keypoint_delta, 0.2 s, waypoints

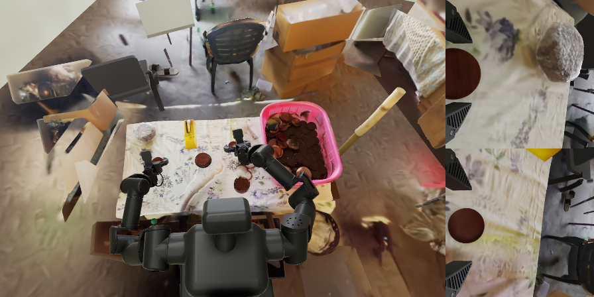R 66 1287 733, -19 74 64, 96 0 28, 96. L -397 1337 648, -15 74 65, 97 0 23, 82. Camera 1350, 0 88 48, 100 0 0

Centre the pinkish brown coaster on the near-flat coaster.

R501500499495500499503499503 L500500500452500488550500512
